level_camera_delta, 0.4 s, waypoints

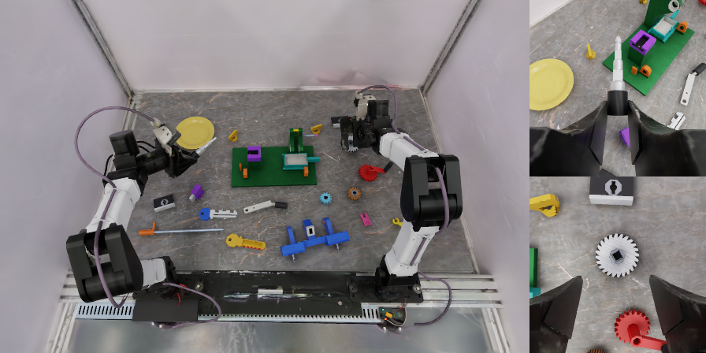R 276 891 623, -11 73 68, 99 1 14, 86. L -242 789 503, 73 33 60, 65 -3 -76, 24. Camera 962, -3 88 48, 100 3 0

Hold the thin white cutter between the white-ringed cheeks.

R499508515502503500501 L500485505506500500477
